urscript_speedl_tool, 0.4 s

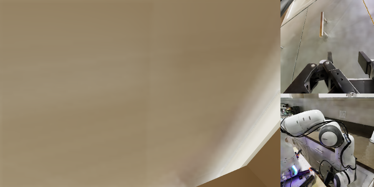R -111 1264 820, 14 30 94, 54 -82 18, 50. Camera 997, 0 58 82, 100 0 0

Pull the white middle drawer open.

speedl(in_tool([-0.001, -0.070, 0.127, -0.17, 0.06, -0.34]), a=5)
rq_move(111)
